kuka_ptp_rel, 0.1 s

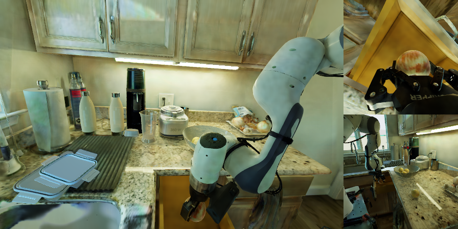R joints 28 50 17 -110 -57 155 71, 401 421 -83, 15 -6 -99, -34 94 -11, 82. Camera 90 690 427, 87 -39 -31, -39 -92 7

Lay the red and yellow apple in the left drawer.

PTP_REL {A1 0.28, A2 1.20, A3 -0.45, A4 1.01, A5 -0.24, A6 0.35, A7 0.10}
GRIP(42.1)
